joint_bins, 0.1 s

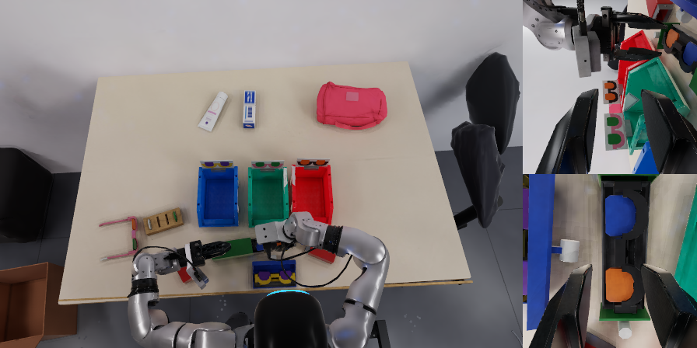R joints -94 -43 82 -6 45 51 47, 257 -4 55, -8 34 -94, 99 17 -2, 35. L joints -22 60 -3 18 59 -82 28, 228 131 126, 25 -96 -8, -2 8 -100, 31. Camera 33 38 1035, 41 0 -91, 0 -100 0

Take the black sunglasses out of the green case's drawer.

128 128 128 128 128 128 128 113 128 128 128 128 128 128 128 98
